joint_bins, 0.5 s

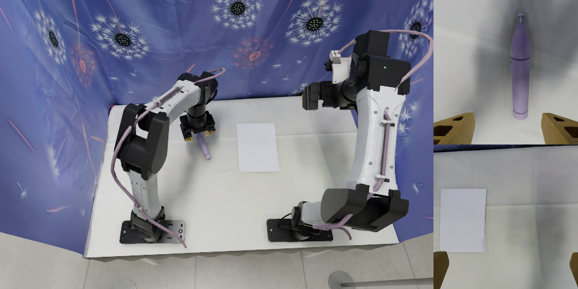R joints -13 78 97 -83 -6 -11, 279 -274 307, 46 0 -89, 1 -100 0, 94. L joints -25 108 84 -68 -1 -43, 312 91 86, -3 3 -100, 32 -95 -4, 50. Camera -164 29 870, 49 0 -87, -1 -100 0

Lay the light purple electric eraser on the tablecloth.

128 128 128 128 128 128 255 127 129 127 129 128 128 135
